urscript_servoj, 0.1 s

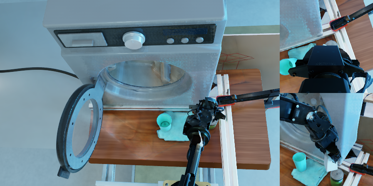R joints -13 -16 48 2 34 2, 247 -61 155, 40 -13 -91, -31 -95 0, 35. Camera -35 10 952, 39 15 -91, 6 -99 -14
servoj([-0.2303, -0.2837, 0.8319, 0.0311, 0.6003, 0.0346])
rq_move(77)

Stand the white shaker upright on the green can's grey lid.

servoj([-0.2530, -0.2402, 0.8266, 0.0471, 0.5615, 0.0082])
rq_move(111)
